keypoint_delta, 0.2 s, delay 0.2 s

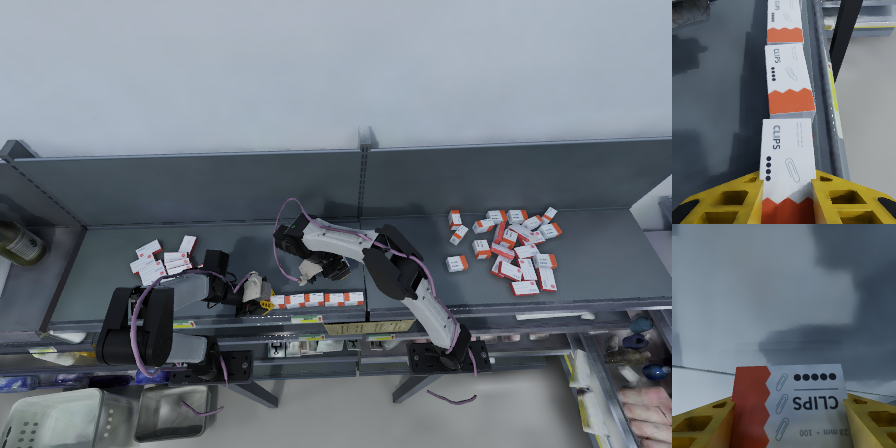R 2 904 440, 44 88 20, -43 0 90, 46. L -191 923 333, 82 57 4, 5 -1 -100, 19. Camera 953, -1 84 54, 100 1 0

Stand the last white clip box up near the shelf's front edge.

R501521499479501542518500460 L501500500500497519502497482
